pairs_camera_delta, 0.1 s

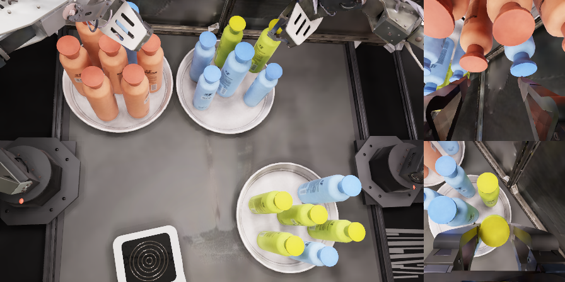R 143 -255 728, -53 -5 84, 53 -80 29, 38. L -156 -234 643, 23 -19 95, -72 -69 3, 64. Camera 846, 17 -24 -96

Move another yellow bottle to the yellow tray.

R: position x=+0 y=+0 z=-2 rotation rx=+0.1 ry=-0.2 rz=+0.0 grip=-38 | L: position x=+0 y=+0 z=+0 rotation rx=+0.0 ry=+0.1 rz=-0.1 grip=+1
